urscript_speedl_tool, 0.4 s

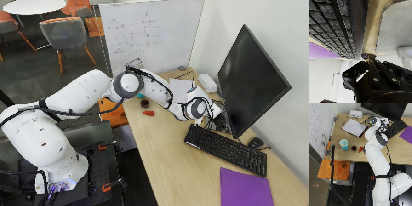R 471 760 481, 70 62 -35, 43 1 90, 3. Camera 821, 3 74 67, 100 -4 0

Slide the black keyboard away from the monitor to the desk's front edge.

speedl(in_tool([0.000, 0.001, 0.000, 0.00, 0.00, 0.00]), a=5)
rq_move(245)
